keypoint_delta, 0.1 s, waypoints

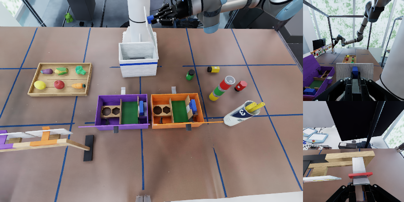R -768 603 88, 4 81 -59, -100 0 -7, 21. L 32 440 644, -93 35 -8, -9 0 100, 19. Camera 793, 4 90 43, 100 -5 0

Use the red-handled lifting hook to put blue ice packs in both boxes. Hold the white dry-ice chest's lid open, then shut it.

R501500502519499499477498496 L464502497507514481503514519
